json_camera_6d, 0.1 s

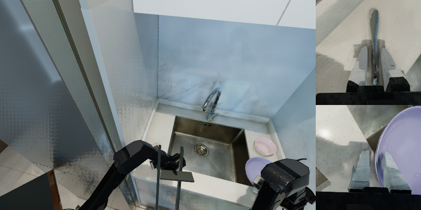R 511 428 791, -11 17 98, 71 -67 20, 23. L -16 310 906, -35 -4 94, 89 -32 32, 24. Camera 884, 1 -70 -71
{"right": {"position": [0.511, 0.428, 0.791], "rotation": [-0.695, -0.717, 0.048, 0.710, -0.675, 0.201], "gripper": 0.023}, "left": {"position": [-0.016, 0.310, 0.906], "rotation": [-0.284, -0.948, -0.141, 0.894, -0.315, 0.319], "gripper": 0.024}}

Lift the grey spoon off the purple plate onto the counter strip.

{"right": {"position": [0.508, 0.425, 0.784], "rotation": [-0.692, -0.720, 0.054, 0.713, -0.671, 0.203], "gripper": 0.024}, "left": {"position": [-0.016, 0.303, 0.901], "rotation": [-0.282, -0.949, -0.140, 0.894, -0.313, 0.319], "gripper": 0.024}}
